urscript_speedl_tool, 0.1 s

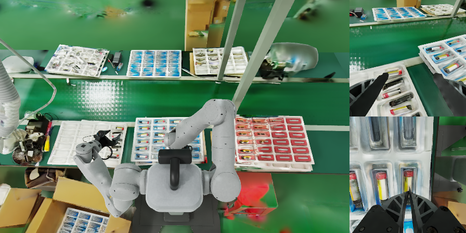R -13 1193 374, 0 100 0, -5 0 -100, 6. L -406 1132 504, 35 59 73, 92 -6 -39, 82. Camera 1280, -1 88 48, 100 2 0

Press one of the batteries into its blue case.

speedl(in_tool([0.000, 0.000, 0.000, 0.00, 0.00, 0.00]), a=5) # right
rq_move(239) # right
speedl(in_tool([0.000, 0.000, 0.000, 0.00, 0.00, 0.00]), a=5) # left
rq_move(0) # left
